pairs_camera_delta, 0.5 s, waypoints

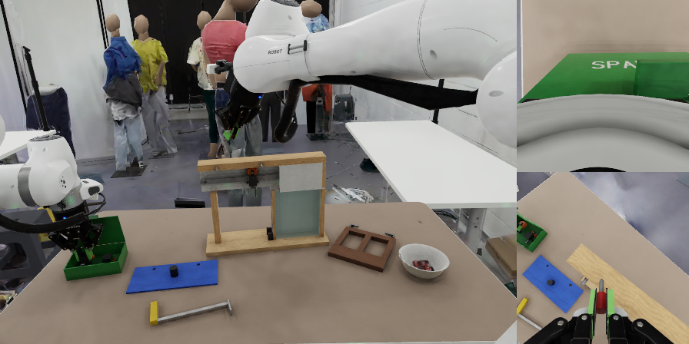R -71 -99 861, -35 64 68, 73 -28 63, 14. L -482 228 934, 3 89 45, 99 -10 14, 22. Camera 581, -4 -93 -37

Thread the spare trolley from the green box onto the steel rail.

R: position x=+0 y=+0 z=+0 rotation rx=+0.0 ry=+0.0 rz=-0.1 grip=-14 | L: position x=+30 y=-48 z=-28 rotation rx=+2.7 ry=-0.6 rz=+0.4 grip=-22
